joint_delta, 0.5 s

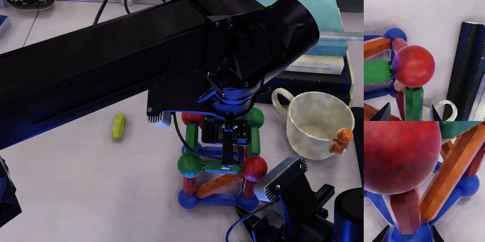R joints 24 106 16 68 -21 -9, 301 -92 19, 62 69 -38, 74 -67 0, 35. L joints -49 131 127 -68 -21 -138, 380 -45 113, 40 3 -92, 91 3 40, 36. Camera -41 -26 609, 63 6 -77, 10 -100 0

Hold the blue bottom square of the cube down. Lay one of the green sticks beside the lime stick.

R501500500501502501465 L505506494515499505464
